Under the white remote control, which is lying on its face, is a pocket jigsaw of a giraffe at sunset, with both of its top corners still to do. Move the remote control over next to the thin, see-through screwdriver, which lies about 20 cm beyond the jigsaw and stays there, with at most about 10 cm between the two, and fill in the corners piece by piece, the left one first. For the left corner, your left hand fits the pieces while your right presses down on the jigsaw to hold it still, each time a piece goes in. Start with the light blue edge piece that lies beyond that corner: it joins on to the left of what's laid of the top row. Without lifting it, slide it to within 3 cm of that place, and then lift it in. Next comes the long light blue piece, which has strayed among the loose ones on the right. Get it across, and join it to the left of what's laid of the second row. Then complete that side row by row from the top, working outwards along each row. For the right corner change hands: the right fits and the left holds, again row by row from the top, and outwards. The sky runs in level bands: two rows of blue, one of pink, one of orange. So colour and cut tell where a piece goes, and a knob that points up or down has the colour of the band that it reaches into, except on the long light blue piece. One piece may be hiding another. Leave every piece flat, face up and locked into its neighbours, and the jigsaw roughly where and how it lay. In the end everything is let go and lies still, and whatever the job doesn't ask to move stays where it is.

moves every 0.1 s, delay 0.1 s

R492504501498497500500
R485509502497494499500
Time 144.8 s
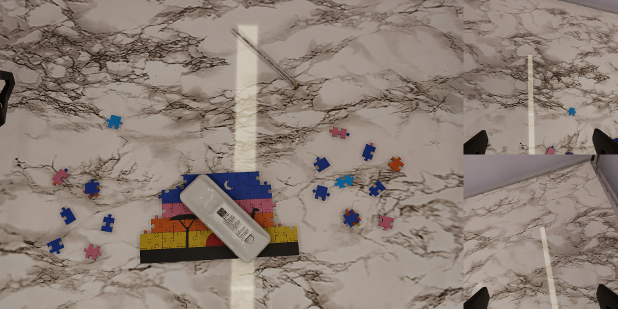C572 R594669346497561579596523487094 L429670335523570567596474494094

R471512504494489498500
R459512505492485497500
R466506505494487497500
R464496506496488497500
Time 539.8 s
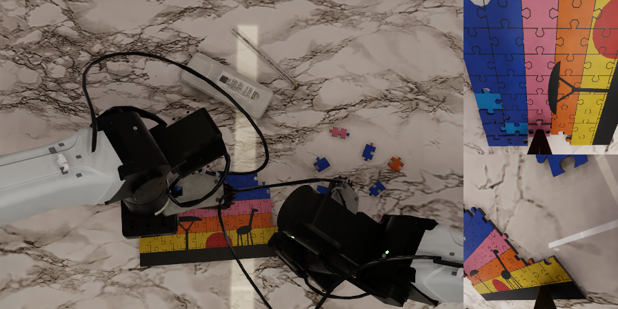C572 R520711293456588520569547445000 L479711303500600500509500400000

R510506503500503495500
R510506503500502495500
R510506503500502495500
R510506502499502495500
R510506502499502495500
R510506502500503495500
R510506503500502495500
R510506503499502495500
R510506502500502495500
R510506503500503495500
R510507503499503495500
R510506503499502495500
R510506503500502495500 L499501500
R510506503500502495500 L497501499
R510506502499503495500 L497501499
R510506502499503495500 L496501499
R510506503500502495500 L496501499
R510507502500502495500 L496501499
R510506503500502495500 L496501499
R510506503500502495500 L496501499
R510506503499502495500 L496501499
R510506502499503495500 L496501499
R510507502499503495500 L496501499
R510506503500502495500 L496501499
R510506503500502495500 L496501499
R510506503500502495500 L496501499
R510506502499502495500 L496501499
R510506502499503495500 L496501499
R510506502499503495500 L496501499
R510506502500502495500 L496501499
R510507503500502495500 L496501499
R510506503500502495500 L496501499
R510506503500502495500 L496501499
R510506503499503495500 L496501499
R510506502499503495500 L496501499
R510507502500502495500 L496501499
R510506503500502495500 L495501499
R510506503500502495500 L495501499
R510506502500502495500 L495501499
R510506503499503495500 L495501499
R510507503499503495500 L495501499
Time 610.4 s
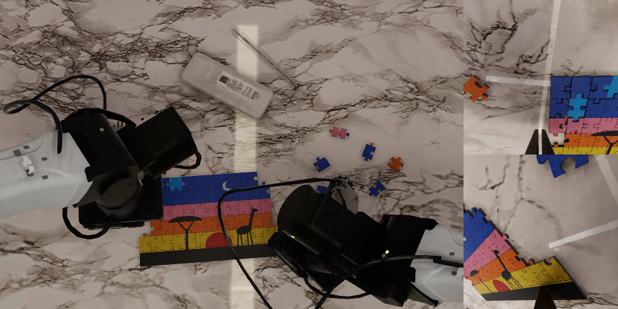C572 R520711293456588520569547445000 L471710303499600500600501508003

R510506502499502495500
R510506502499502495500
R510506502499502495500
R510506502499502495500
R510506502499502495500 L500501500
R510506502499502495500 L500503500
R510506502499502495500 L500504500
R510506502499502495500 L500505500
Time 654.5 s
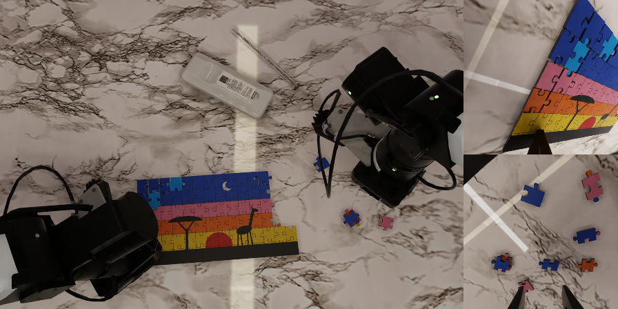C572 R553703312496600501563502578033 L481711291543588519573454551000

R509526499498512497500 L494506498498500503500
R509526498498514497500 L494506498498500503500
R508527498498515496500 L494506498498500503500
R508526497497513496500 L494506498498500503500
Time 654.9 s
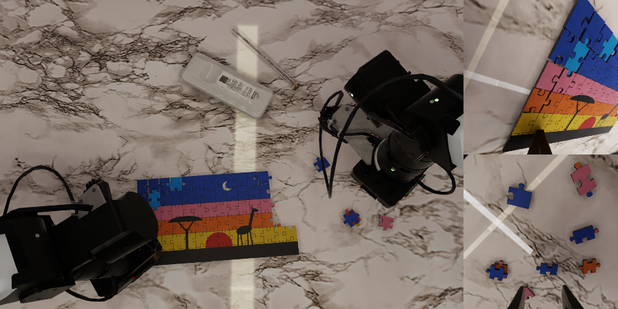C572 R554705313496600502571502571033 L481711291543588519573454551000

R508524497497509496500 L494506498498500503500
R508521496497506496500 L494506498498500503500
R508519496498504496500 L494506498498500503500
R508519495497503496500 L494506498498500503500
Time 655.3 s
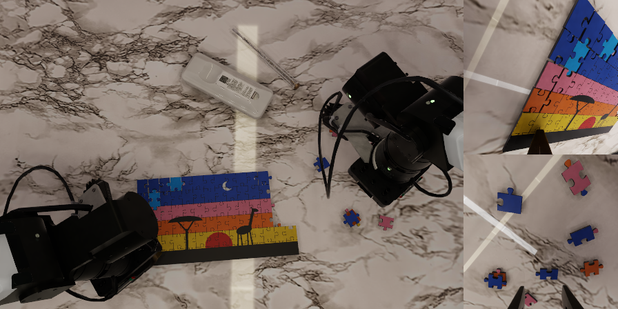C572 R553706313496600502575501566033 L481711291543588519573454551000

R508519495497503496500 L494506498498500503500
R507517496497502497500 L494506498498500503500
R505510498 L494506498498500503500
R502503501 L494506498498500503500
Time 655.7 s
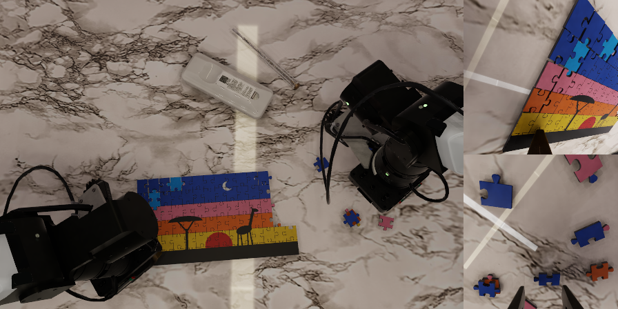C572 R556711312500600499576501565033 L481711291543588519573454551000

L494506498498500503500
L494506498498500503500
L494506498498500503500
L494506498498500503500
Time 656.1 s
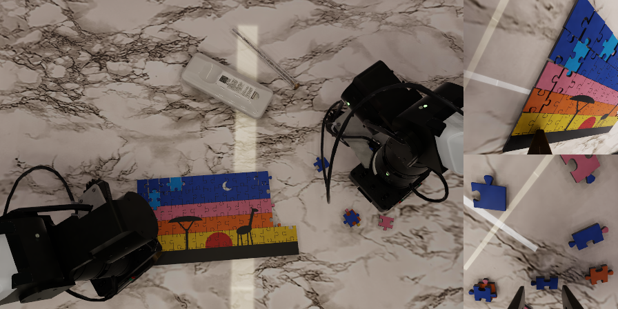C572 R556711312499600500577501564033 L481711291543588519573454551000

L494506498498500503500
R501502500 L494506498498500503500
R502504500 L494506498498500503500
R501506500 L494506498498500503500
R500507500 L494506498498500503500
R499507500 L494506498498500503500
R499506500 L494506498498500503500
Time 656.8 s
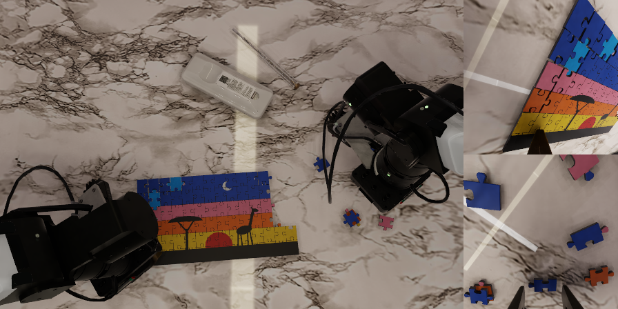C572 R556712312499600500577501564033 L481711291543588519573454551000

R500505500 L494506498498500503500
R499503500 L494506498498500503500
R500503499 L494506498498500503500
R500503499 L494506498498500503500
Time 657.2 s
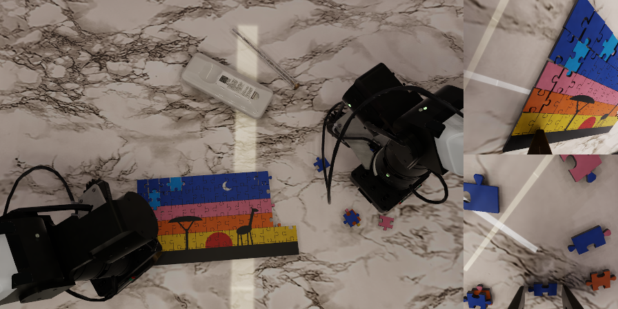C572 R556713312499600500577501564033 L481711291543588519573454551000

R500503499 L494506498498500503500
R500502499 L494506498498500503500
R500502500 L494506498498500503500
R500502500 L494506498498500503500
L494506498498500503500
L494506498498500503500
L494506498498500503500
L494506498498500503500
L494506498498500503500
L494506498498500503500
R500500500500500500495 L494506498498500503500
R500499500500500500495 L494506498498500503500
R500499499500500500495 L494506498498500503500
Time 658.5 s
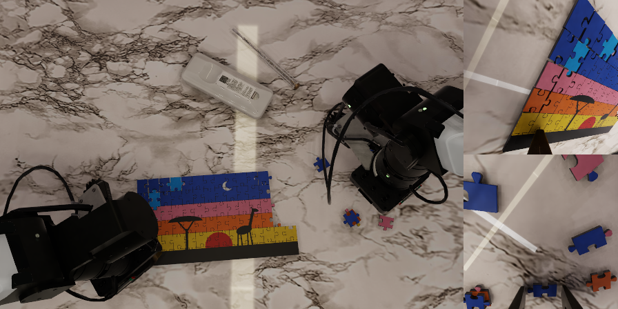C572 R556713313500600500577500564029 L481711291543588519573454551000

R500499499500500500495 L494506498498500503500
R500496499500500500495 L494506498498500503500
R500494499499500500495 L494506498498500503500
R500494499499500500495 L494506498498500503500
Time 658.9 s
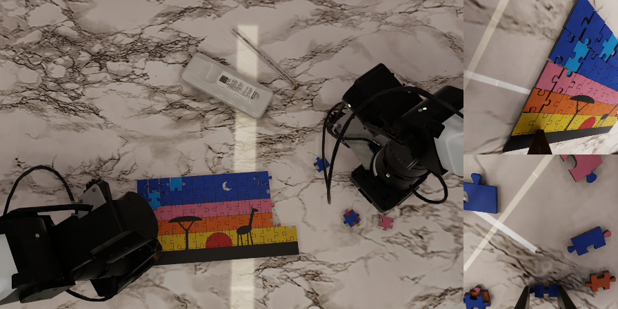C572 R556713313500600500576500564024 L481711291543588519573454551000

R500494499499500500495 L494506498498500503500
R500494499499501500495 L494506498498500503500
R500494499499501500508 L494506498498500503500
R500483499 L494506498498500503500
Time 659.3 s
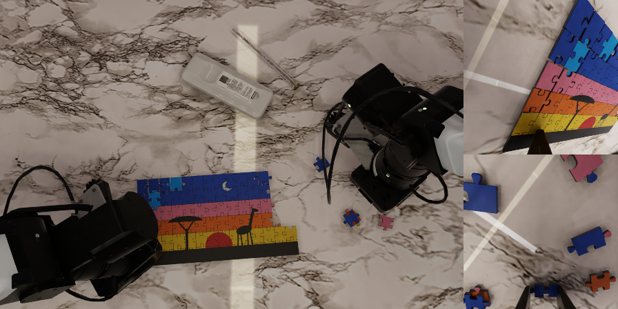C572 R556713313500600500576500565023 L481711291543588519573454551000

R499472499 L494506498498500503500
R492463503501496501500 L494506498498500503500
R484457508502492502500 L494506498498500503500
R473462512503484503500 L494506498498500503500
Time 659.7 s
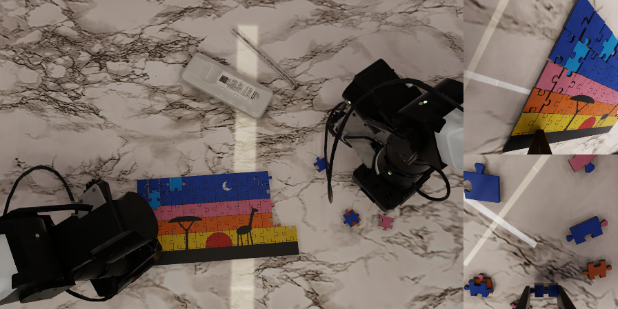C572 R556708313501600498575500566023 L481711291543588519573454551000

R466470513503479502500 L494506498498500503500
R458482508501474501500 L494506498498500503500
R455492504500472500500 L494506498498500503500
R454494502500471500500 L494506498498500503500
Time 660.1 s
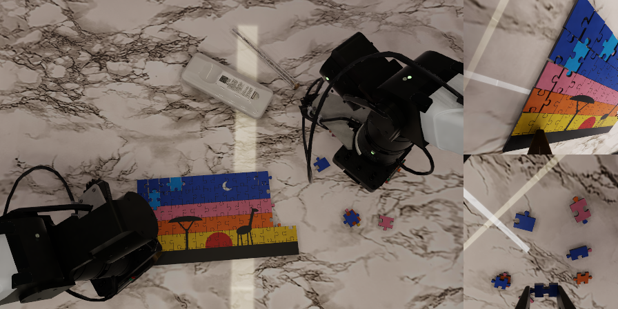C572 R545703317500600500561500580023 L481711291543588519573454551000

R452491501501471501500 L494506498498500503500
R449489501501472501500 L494506498498500503500
R449489499501472501500 L494506498498500503500
R464490497501479501500 L494506498498500503500
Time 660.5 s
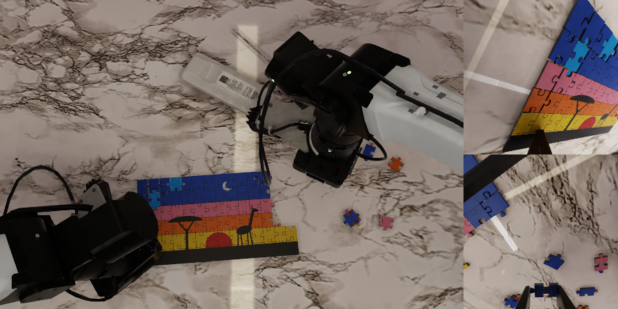C572 R531704319500600500537500593023 L481711291543588519573454551000

R471491493500479501500 L494506498498500503500
R475490490500478501500 L494506498498500503500
R478489493501483501500 L494506498498500503500
R480497491501481501500 L494506498498500503500
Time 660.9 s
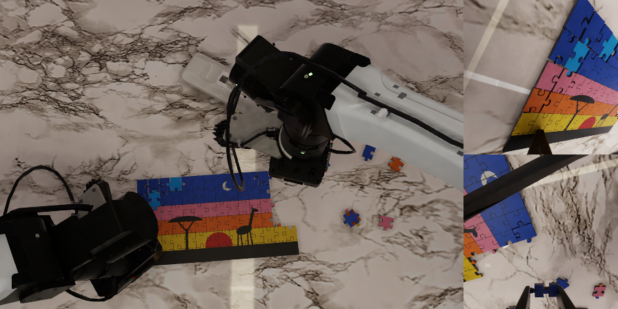C572 R524704318500600499519501598023 L481711291543588519573454551000

R486502492501482501500 L494506498498500503500
R487506493501482502500 L494506498498500503500
R489504495501486502500 L494506498498500503500
R490504496501488502500 L494506498498500503500
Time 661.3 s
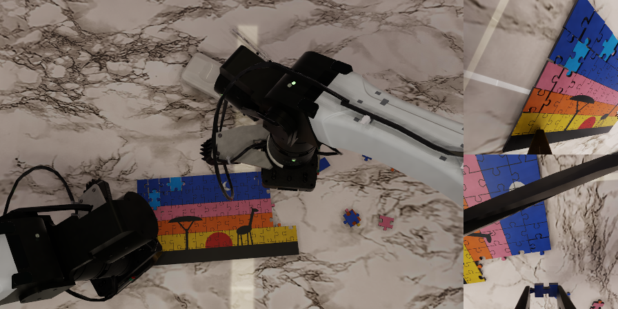C572 R522706316501600499505501600023 L481711291543588519573454551000

R492506497501490502500 L494506498498500503500
R493508497501490502500 L494506498498500503500
R493509497501490502500 L494506498498500503500
R494506497501492501500 L494506498498500503500
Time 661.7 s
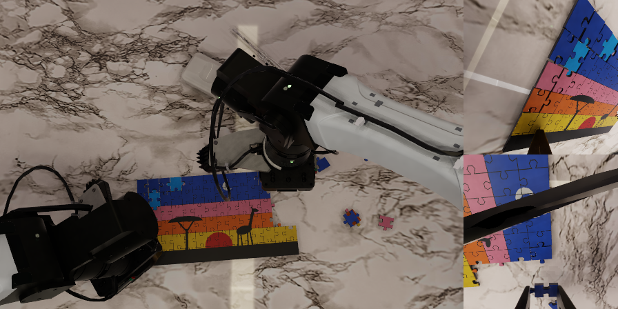C572 R522708316501600499497501600023 L481711291543588519573454551000

R495506498501494501500 L494506498498500503500
R495507498501496501500 L494506498498500503500
R495505497501497502500 L494506498498500503500
R496503497 L494506498498500503500
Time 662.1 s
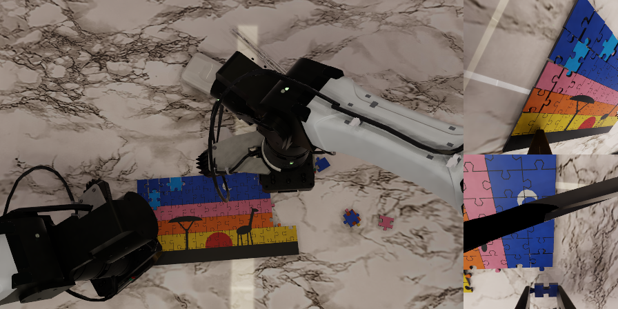C572 R521710317500600499493501600023 L481711291543588519573454551000

R496501496 L494506498498500503500
R496499497 L494506498498500503500
R496499497 L494506498498500503500
R497499496 L494506498498500503500
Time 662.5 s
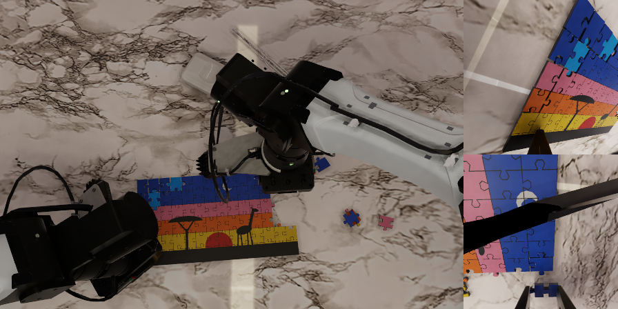C572 R521711317500600499493501600023 L481711291543588519573454551000

R497499497 L494506498498500503500
R497498497 L494506498498500503500
R496496498 L494506498498500503500
R497496500 L494506498498500503500
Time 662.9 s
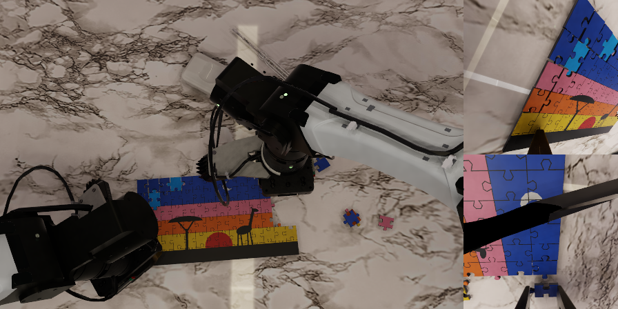C572 R521711316500600499492501600023 L481711291543588519573454551000

R499496500 L494506498498500503500
R499496501 L494506498498500503500
R500496501 L494506498498500503500
R500496501 L494506498498500503500
R500496501 L494506498498500503500
R500496501 L494506498498500503500
R500496501 L494506498498500503500
R500497501 L494506498498500503500
L494506498498500503500
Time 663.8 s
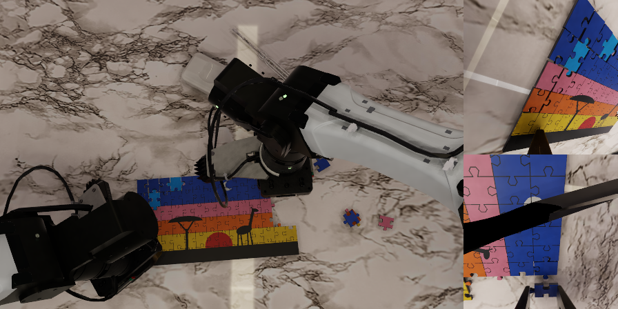C572 R521710316499600500492500600023 L481711291543588519573454551000

L494506498498500503500
L494506498498500503500
L494506498498500503500
R500502499 L494506498498500503500
R499503499499499499500 L494506498498500503500
R499505499 L494506498498500503500
R499506499 L494506498498500503500
R499507499 L494506498498500503500
R499508499 L494506498498500503500
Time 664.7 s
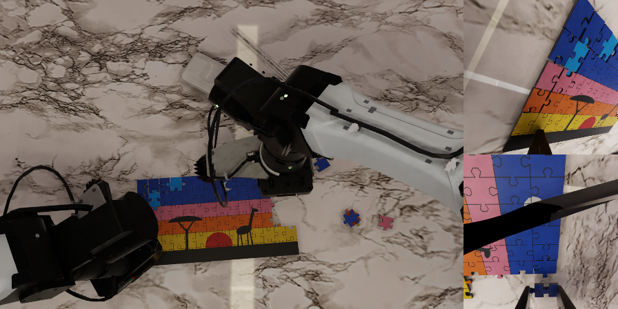C572 R520710316499600501491499600023 L481711291543588519573454551000

R499508499 L494506498498500503500
R499509499 L494506498498500503500
R499509499 L494506498498500503500
R499509499 L494506498498500503500
R499508499 L494506498498500503500
R500509499 L494506498498500503500
R500508498 L494506498498500503500
R500508498 L494506498498500503500
R501508498 L494506498498500503500
R501506498 L494506498498500503500
R500503498 L494506498498500503500
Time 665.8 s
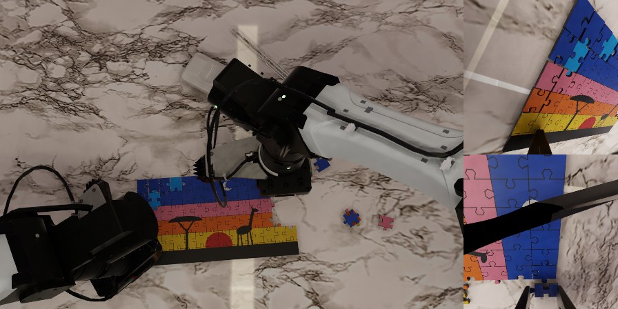C572 R520712316500600500491500600023 L481711291543588519573454551000

L494506498498500503500
L494506498498500503500
L494506498498500503500
L494506498498500503500
L494506498498500503500
R500498500500500500514 L494506498498500503500
R500496500500500500509 L494506498498500503500
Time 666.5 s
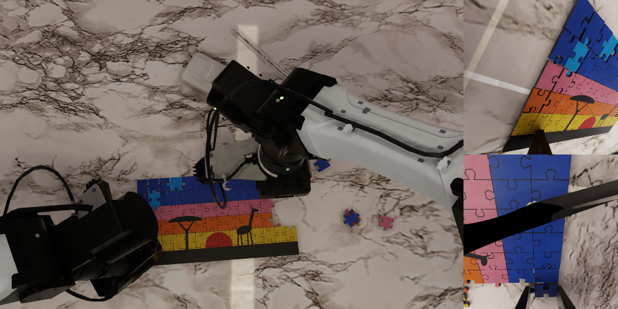C572 R520712316500600500491500600027 L481711291543588519573454551000

R500496500500500500506 L494506498498500503500
R500496500 L494506498498500503500
R500485500 L494506498498500503500
R500474500 L494506498498500503500
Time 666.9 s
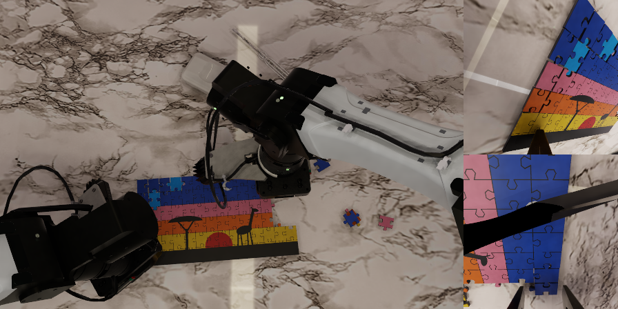C572 R520712316500600500491500600033 L481711291543588519573454551000

R500466500 L494506498498500503500
R498458501 L494506498498500503500
R498460501502500503500 L494506498498500503500
R499462501503500503500 L494506498498500503500
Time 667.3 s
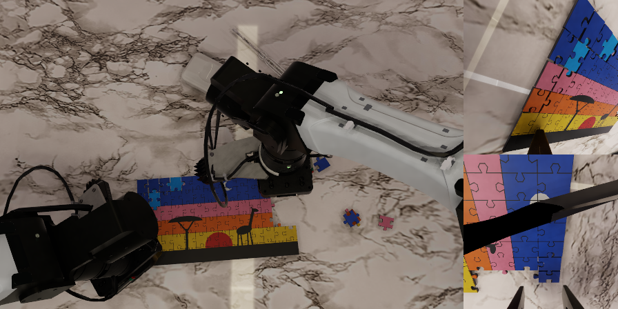C572 R521708315503600497491503600033 L481711291543588519573454551000

R497471502503500504500 L494506498498500503500
R495479504503500504500 L494506498498500503500
R493484506503500504500 L494506498498500503500
R493488506503500504500 L494506498498500503500
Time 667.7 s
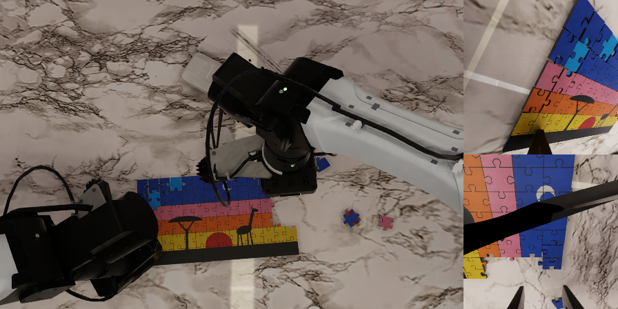C572 R522706314503600497491503600033 L481711291543588519573454551000

R492490506503500504500 L494506498498500503500
R492493506503500504500 L494506498498500503500
R493493506503500504500 L494506498498500503500
R493493506503500504500 L494506498498500503500
R494493505503500503500 L494506498498500503500
R495493504502500503500 L494506498498500503500
R495493504502500502500 L494506498498500503500
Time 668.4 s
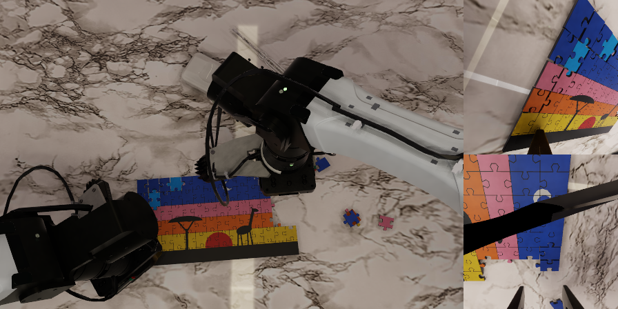C572 R521706315502600498491502600033 L481711291543588519573454551000

R496493504502500502500 L494506498498500503500
R496493504 L494506498498500503500
R496493504 L494506498498500503500
R496493503 L494506498498500503500
R496494503 L494506498498500503500
R497495503 L494506498498500503500
R498496502 L494506498498500503500
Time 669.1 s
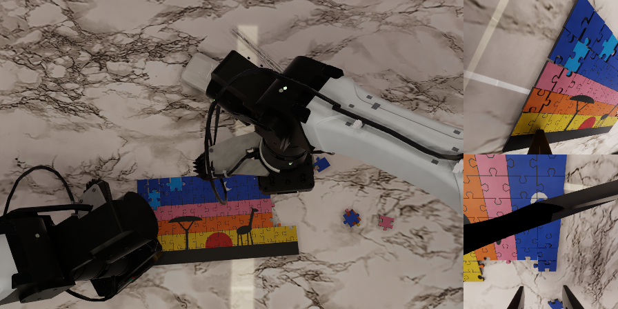C572 R521706315501600499491501600033 L481711291543588519573454551000

R499497501 L494506498498500503500
R500498500 L494506498498500503500
R500498500 L494506498498500503500
R500498500 L494506498498500503500
L494506498498500503500
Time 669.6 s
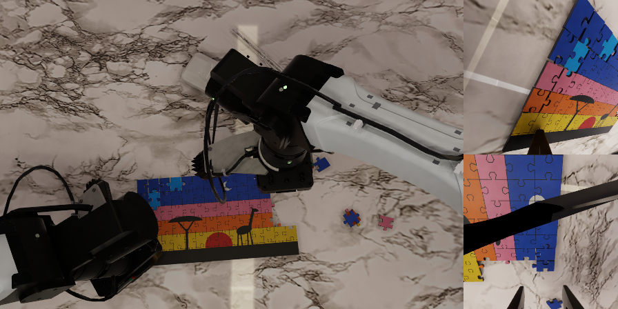C572 R520705315500600499490501600033 L481711291543588519573454551000

L494506498498500503500
L494506498498500503500
L494506498498500503500
L494506498498500503500
R503495500500505500500 L494506498498500503500
R506489501500509500500 L494506498498500503500
R512489502499517500500 L494506498498500503500
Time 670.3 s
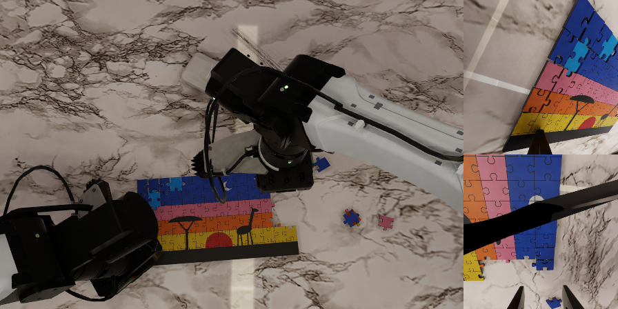C572 R520704316499600500492500600033 L481711291543588519573454551000

R518492502499523500500 L494506498498500503500
R523498502498528499500 L494506498498500503500
R530504502497530497500 L494506498498500503500
R534510502495532496500 L494506498498500503500
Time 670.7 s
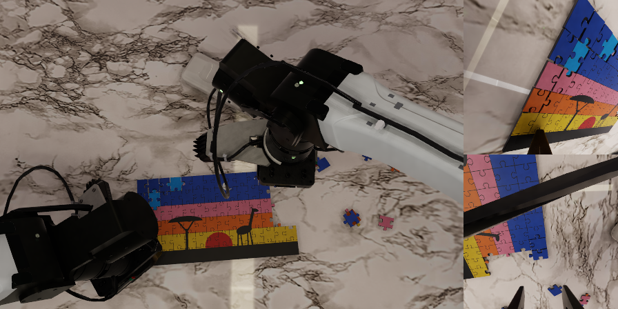C572 R522699317496600503511498599033 L481711291543588519573454551000

R533512502495532496500 L494506498498500503500
R531511501496532497500 L494506498498500503500
R530510501497532498500 L494506498498500503500
R528509502497532498500 L494506498498500503500
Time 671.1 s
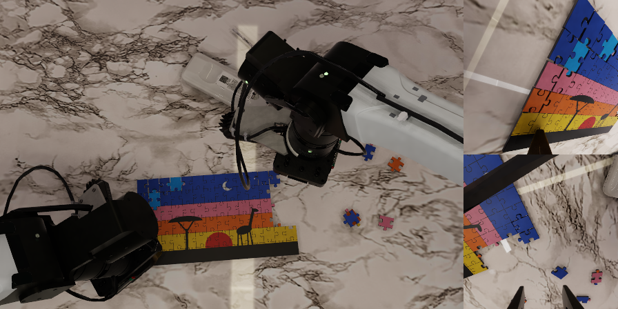C572 R529700318498600501537500593033 L481711291543588519573454551000

R526508504497532499500 L494506498498500503500
R522516506497531499500 L494506498498500503500
R519523505497528498500 L494506498498500503500
R515527504497524498500 L494506498498500503500
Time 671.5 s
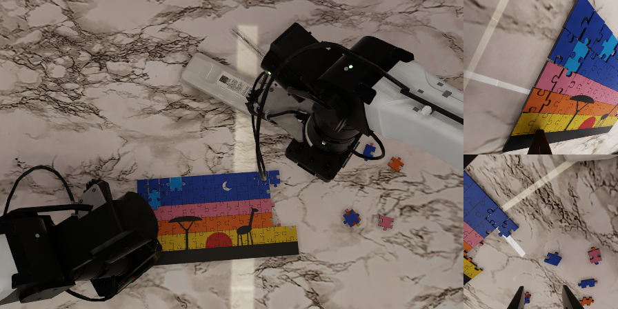C572 R533700320498600502560500580033 L481711291543588519573454551000

R512523502497517498500 L494506498498500503500
R511524501497516498500 L494506498498500503500
R511526500496516497500 L494506498498500503500
R512528499495517497500 L494506498498500503500
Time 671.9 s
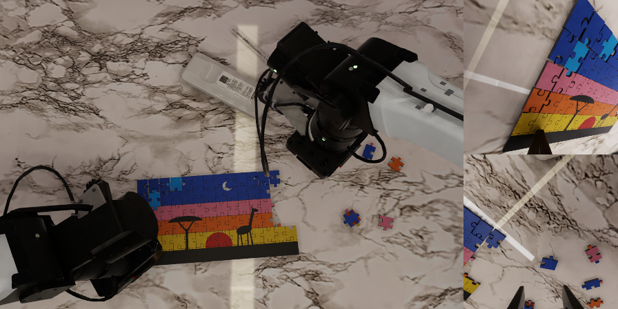C572 R534702322496600504570500571033 L481711291543588519573454551000

R513529499495517497500 L494506498498500503500
R514529497495514496500 L494506498498500503500
R513530496494515496500 L494506498498500503500
R512531495494516496500 L494506498498500503500
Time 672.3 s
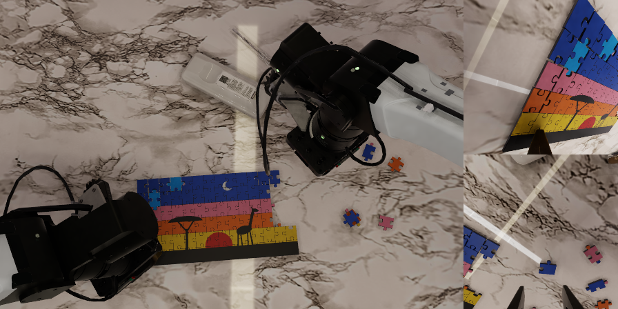C572 R534703323495600505578501563033 L481711291543588519573454551000

R512529495494514496500 L494506498498500503500
R513528494494511495500 L494506498498500503500
R513526495494508495500 L494506498498500503500
R512524495494506495500 L494506498498500503500
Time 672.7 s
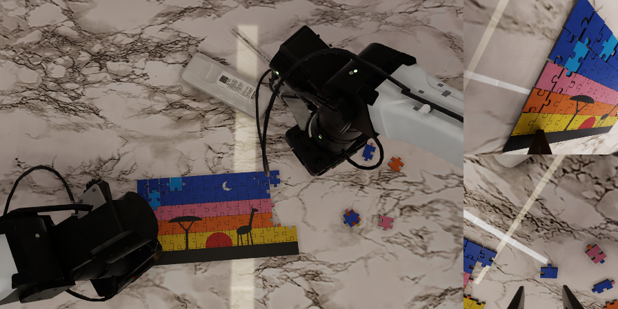C572 R534705323495600505583501556033 L481711291543588519573454551000

R512524494494504495500 L494506498498500503500
R513524494494504495500 L494506498498500503500
R512521494495503495500 L494506498498500503500
R508513496497502497500 L494506498498500503500
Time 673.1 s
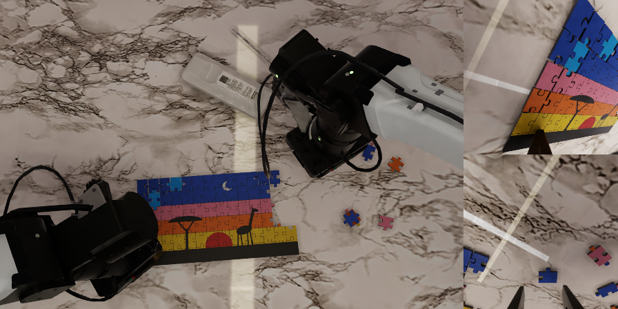C572 R536710322499600501584501554033 L481711291543588519573454551000

R502504499 L494506498498500503500
L494506498498500503500
L494506498498500503500
L494506498498500503500
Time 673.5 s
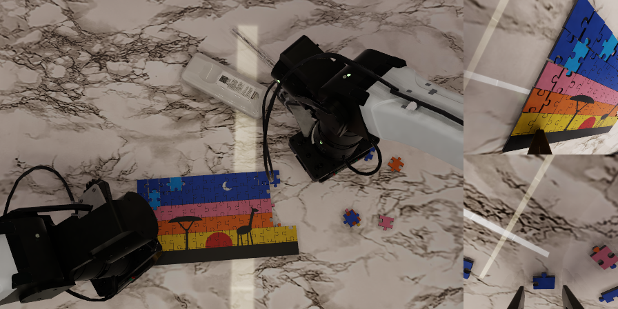C572 R537711321500600500585500553033 L481711291543588519573454551000

L494506498498500503500
L494506498498500503500
L494506498498500503500
R501501500 L494506498498500503500
R501504500 L494506498498500503500
R501506500 L494506498498500503500
R500506501 L494506498498500503500
R500505502 L494506498498500503500
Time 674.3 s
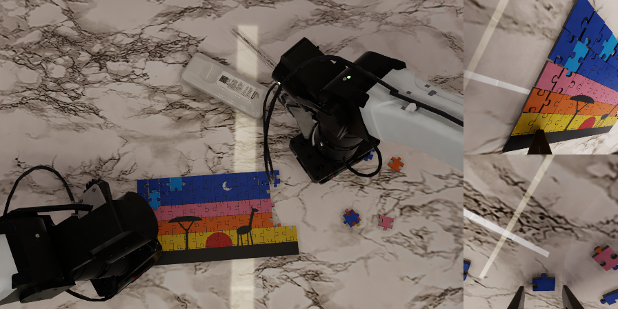C572 R537712321500600500585500553033 L481711291543588519573454551000

R500505502 L494506498498500503500
R500504501 L494506498498500503500
R501504500 L494506498498500503500
R501504500 L494506498498500503500
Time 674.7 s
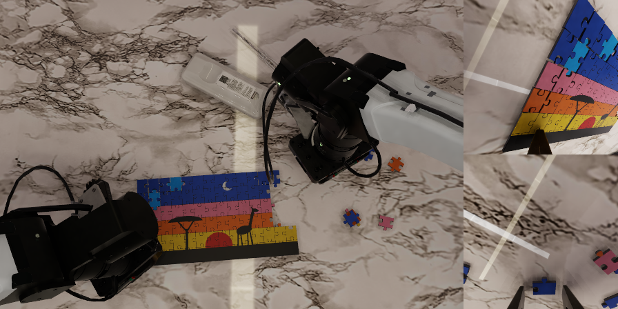C572 R537712321499600501585500553033 L481711291543588519573454551000

R501504500 L494506498498500503500
R501503500 L494506498498500503500
R501503500 L494506498498500503500
L494506498498500503500
